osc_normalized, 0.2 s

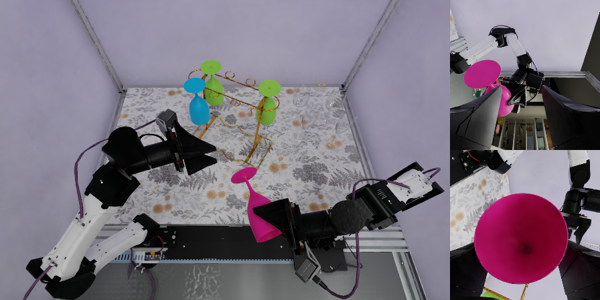R -17 -65 354, -9 94 -33, 1 34 94, 78. L 119 61 429, 33 -94 -2, 1 -2 100, 55. Camera -169 19 940, 50 1 -86, 1 -100 -1

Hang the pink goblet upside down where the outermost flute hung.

[0.083, 0.052, 0.107, 0.117, -0.028, -0.088, -0.37, 0.000, 0.000, -0.002, 0.000, 0.004, -0.005, -0.21]
